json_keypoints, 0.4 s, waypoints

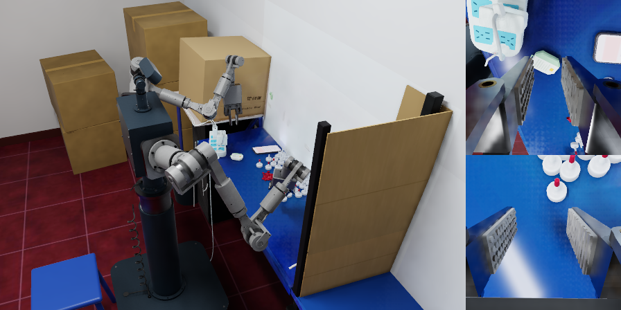R 465 -211 103, 20 47 -86, 84 -53 -9, 43. L 458 315 177, -2 -21 -98, 99 -13 1, 24. Camera -269 -1451 1275, 31 76 -56, 93 -38 0
{"right": {"points": [441.1, -267.6, 206.1, 438.4, -194.4, 105.9, 491.9, -228.0, 100.1]}, "left": {"points": [460.0, 339.4, 294.2, 479.4, 311.9, 177.0, 436.2, 317.4, 176.7]}}

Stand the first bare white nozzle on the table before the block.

{"right": {"points": [442.3, -177.6, 167.6, 432.5, -77.5, 94.5, 495.7, -93.7, 93.0]}, "left": {"points": [514.2, 234.7, 228.7, 528.9, 198.0, 113.4, 486.7, 205.4, 113.6]}}
